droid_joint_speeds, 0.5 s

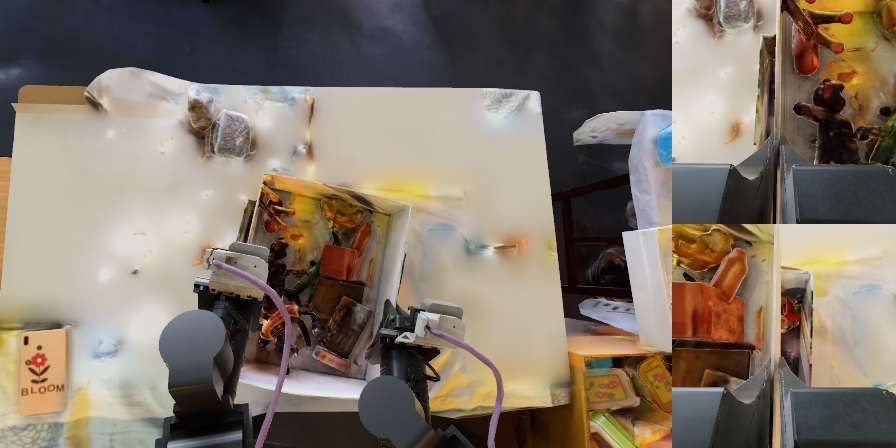R joints 53 111 118 -50 42 33, 368 98 292, 86 3 -51, 3 -100 -1, 3. L joints 18 79 82 -39 14 11, 377 320 286, 82 1 -57, 1 -100 0, 2. Camera 385 284 863, 15 -14 -98, 20 -97 17

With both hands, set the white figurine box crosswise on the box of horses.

[-0.01, 0.07, 0.00, -0.03, -0.06, -0.01, 0.55, -0.01, 0.06, 0.00, -0.04, -0.04, -0.02, 0.55]
